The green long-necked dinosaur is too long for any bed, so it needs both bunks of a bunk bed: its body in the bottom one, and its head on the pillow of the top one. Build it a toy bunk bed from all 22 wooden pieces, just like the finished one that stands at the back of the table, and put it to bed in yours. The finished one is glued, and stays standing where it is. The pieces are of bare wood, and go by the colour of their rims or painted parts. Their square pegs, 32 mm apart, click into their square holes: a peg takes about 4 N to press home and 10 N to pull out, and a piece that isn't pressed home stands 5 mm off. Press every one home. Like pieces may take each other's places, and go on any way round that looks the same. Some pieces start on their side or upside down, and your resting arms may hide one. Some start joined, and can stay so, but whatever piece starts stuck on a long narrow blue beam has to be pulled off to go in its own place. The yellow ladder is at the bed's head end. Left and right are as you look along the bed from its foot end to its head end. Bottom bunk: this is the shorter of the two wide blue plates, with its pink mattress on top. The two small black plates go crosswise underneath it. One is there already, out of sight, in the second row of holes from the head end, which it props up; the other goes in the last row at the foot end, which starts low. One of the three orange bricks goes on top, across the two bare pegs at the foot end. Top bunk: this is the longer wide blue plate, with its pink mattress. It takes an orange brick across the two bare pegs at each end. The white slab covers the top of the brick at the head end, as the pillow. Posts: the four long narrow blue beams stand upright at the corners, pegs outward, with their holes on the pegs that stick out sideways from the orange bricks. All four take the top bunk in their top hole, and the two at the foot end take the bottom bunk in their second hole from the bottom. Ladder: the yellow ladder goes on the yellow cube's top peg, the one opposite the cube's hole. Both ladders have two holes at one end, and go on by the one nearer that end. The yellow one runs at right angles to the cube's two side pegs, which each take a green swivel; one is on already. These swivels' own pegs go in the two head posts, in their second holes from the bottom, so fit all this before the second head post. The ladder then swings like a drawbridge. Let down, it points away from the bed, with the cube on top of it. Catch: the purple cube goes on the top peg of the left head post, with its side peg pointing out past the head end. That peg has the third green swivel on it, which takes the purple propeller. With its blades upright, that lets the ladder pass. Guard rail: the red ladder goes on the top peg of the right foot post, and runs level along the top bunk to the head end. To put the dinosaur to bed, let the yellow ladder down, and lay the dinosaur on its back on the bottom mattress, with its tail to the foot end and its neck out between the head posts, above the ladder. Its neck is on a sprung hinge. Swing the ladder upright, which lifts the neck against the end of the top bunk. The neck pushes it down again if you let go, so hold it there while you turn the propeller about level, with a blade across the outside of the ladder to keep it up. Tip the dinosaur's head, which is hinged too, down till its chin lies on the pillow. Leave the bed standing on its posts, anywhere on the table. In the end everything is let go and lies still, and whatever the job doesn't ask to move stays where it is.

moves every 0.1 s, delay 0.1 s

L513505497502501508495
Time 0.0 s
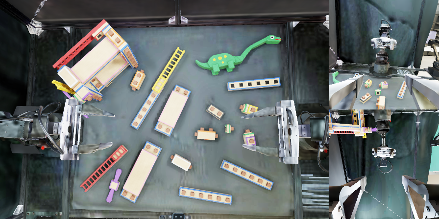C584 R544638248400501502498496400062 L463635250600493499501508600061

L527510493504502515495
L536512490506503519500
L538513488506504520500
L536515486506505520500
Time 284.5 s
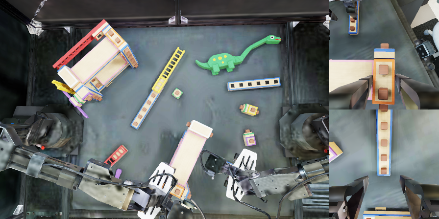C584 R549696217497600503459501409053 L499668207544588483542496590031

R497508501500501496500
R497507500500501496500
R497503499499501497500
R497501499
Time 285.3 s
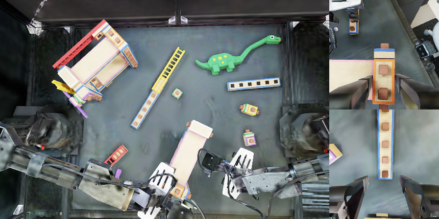C584 R549698217501600502459503409053 L499668207544588483542496590031

R498499500
hold
hold
hold
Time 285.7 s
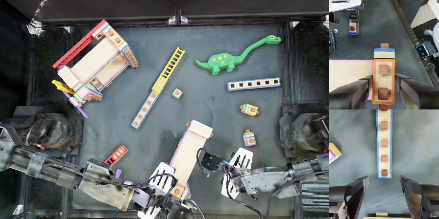C584 R549698217501600502458502409053 L499668207544588483542496590031

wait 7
R500511499
R499520499
R501520500
R504519502
R504518501
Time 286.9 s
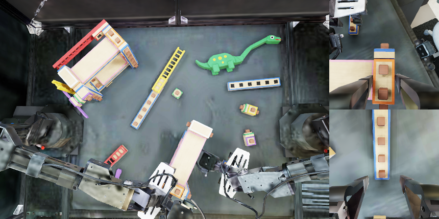C584 R547703217500600501458501409053 L499668207544588483542496590031

R505518502
R504516501
R505513502
R505512502
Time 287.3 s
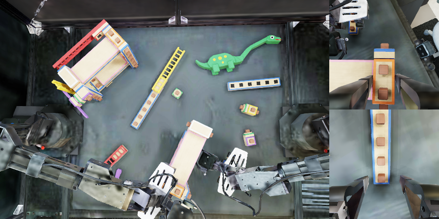C584 R547708217500600501458501409053 L499668207544588483542496590031

R505512502
R505512502
R505512502
R505509502
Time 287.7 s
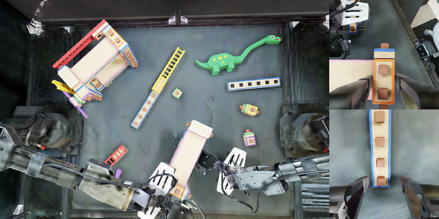C584 R547710217500600501458501409053 L499668207544588483542496590031

R506505502
R506504502
R505503502
R505503502
R506503502
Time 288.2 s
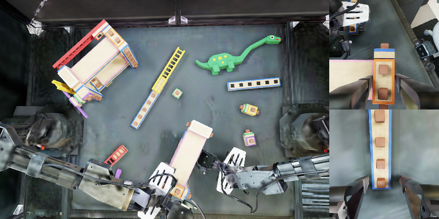C584 R547711217501600502458502409053 L499668207544588483542496590031

R504502501
R502501501500500500460
R501501501500500501460
R500500500500500501460
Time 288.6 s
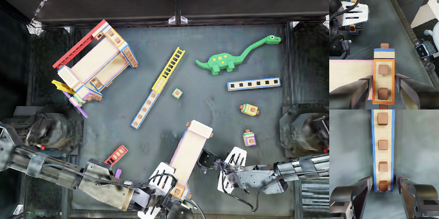C584 R548712217501600502458502409031 L499668207544588483542496590031

R500499500500500501470
R500499500500500500470
R500499500500500500470
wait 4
R499490499 L500501500500500500524
R499481499 L500500501500499500524
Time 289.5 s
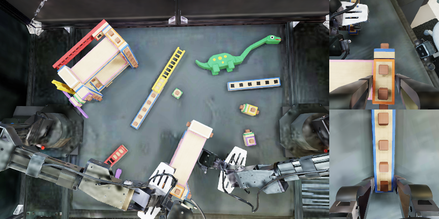C584 R549712218501600502458502409031 L499668207544588483542496590032

R497469497499499502490 L497493502500500500521
R494462495497499503490 L493486503
R491467485492495508490 L489479505
R489476476488491511490 L487473506
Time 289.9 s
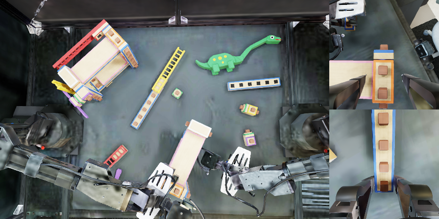C584 R549702217499600500460499408031 L498665207544588483542496590054

R486482471485490515490 L489470513
R488487471485490516490 L491470520
R489487473487491516490 L503481530
R489486476488492516490 L515493538500499502500
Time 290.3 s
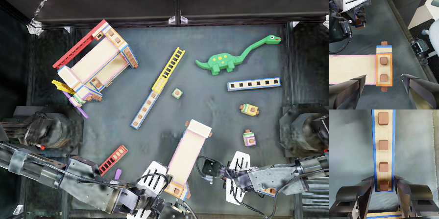C584 R545697209485598484471480406031 L495656210544588482544496590054

R492489481491494512490 L516500534
R491487484492495513490 L517506534500498503500
R489485484492495515490 L518509534
R491487485494495514490 L516509531
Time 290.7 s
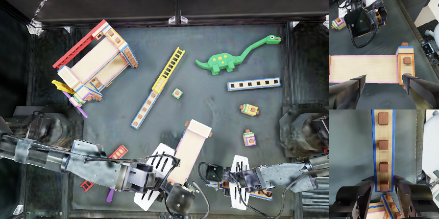C584 R542692203469591471484465408031 L501655222544588482544496590054

R491486488495496513490 L516509535499499502500
R491485490495497514490 L516509537
R490484491495497515490 L517509540
R488480493495498518490 L516508540499499501500
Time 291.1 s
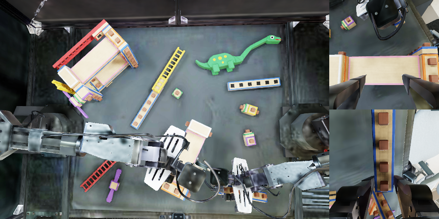C584 R539687200456583464494458409031 L507656234544588482544497590054

R486476495496498521490 L514508538
R486473500497500523490 L512508535498500501500
R486472504498502523490 L510507532
R487473510500504523490 L509510529498499500500
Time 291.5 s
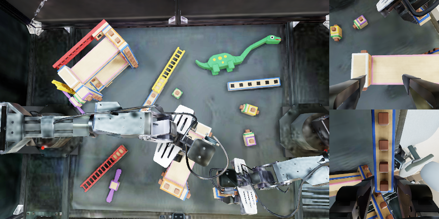C584 R534679201437567461507455411031 L512657245544588480545497589054

R488473515502506522490 L509512525
R490475521504508521490 L511516520
R492475524506509521490 L512520515
R495478530508511518490 L511522507
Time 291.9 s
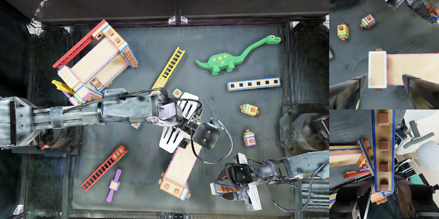C584 R531670208419549469512462408031 L515661251545587480544498590054

R498480534509513516490 L510524502
R501484538509514514490 L508521500
R503486540510515513490 L506521498
R502492527508510508490 L502516499
